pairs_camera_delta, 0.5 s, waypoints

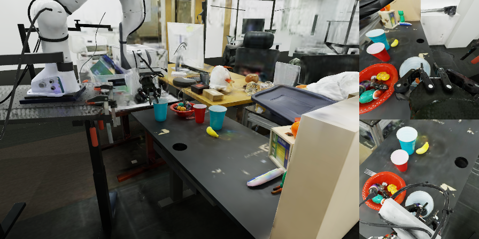R -146 -99 1288, 32 82 -48, -92 14 -37, 37. Camera 548, 1 -91 -40

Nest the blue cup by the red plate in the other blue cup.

position x=-2 y=+5 z=+1 rotation rx=+2.2 ry=+1.6 rz=+0.4 grip=-37
